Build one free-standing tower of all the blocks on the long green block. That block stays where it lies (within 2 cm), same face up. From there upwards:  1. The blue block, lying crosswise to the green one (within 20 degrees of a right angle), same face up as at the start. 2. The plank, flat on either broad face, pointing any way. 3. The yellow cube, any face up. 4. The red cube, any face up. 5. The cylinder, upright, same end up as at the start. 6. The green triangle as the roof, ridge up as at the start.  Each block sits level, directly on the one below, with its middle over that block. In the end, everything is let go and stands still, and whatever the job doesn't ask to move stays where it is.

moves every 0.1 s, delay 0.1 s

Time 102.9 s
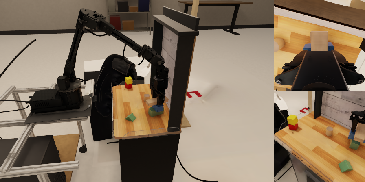C531 R521604397500600500464500593039

hold
R502489501500500500512
R506476501500500500512
R502467509500500500507
R501459517501499497500
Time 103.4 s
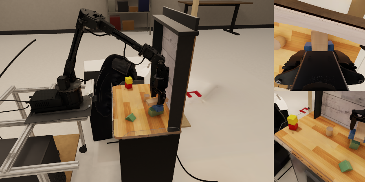C531 R521600397497600500464499593051

R497465526501498496500
R495476536502497495500
R492483536502497496500
R489488537502497497500
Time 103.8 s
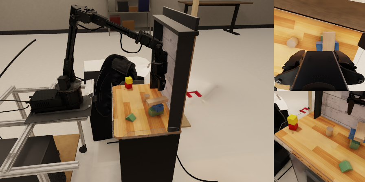C531 R520589407503600500463501593051

R487492539503497496500
R487495540503496496500
R486496539502496495500
R484498539502496495500
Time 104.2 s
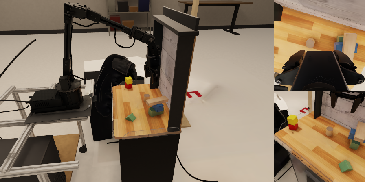C531 R515588420507600502460501592051

R482498538503496496500
R480500537503496496500
R479502536503497495500
R478503535503496495500
